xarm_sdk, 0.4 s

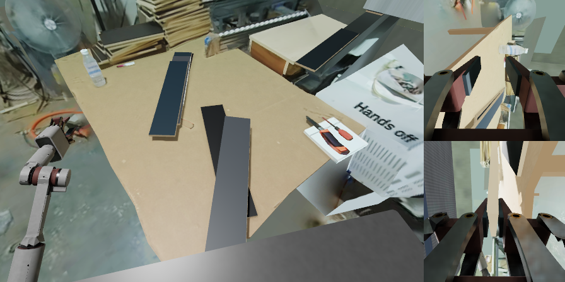R 193 -93 65, 95 32 0, 0 1 -100, 10. L 727 409 142, 92 10 -37, 37 4 93, 37. Base. Head -12 52. Camera 113 -11 696, 61 -13 -78, -20 -98 0
right.set_servo_cartesian([192.5, -93.0, 64.9, -89.9, 0.4, -71.5])
right.set_gripper_position(108)
left.set_servo_cartesian([727.4, 409.1, 142.2, 111.9, 0.1, 96.5])
left.set_gripper_position(404)
base.move(0.0, 0.0, 0.0)
head.move(-12.1, 52.0)

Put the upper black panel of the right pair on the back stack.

right.set_servo_cartesian([192.6, -92.8, 89.4, -89.8, 0.2, -71.5])
right.set_gripper_position(0)
left.set_servo_cartesian([727.3, 408.8, 142.0, 111.9, 0.1, 96.5])
left.set_gripper_position(397)
head.move(-11.9, 51.8)
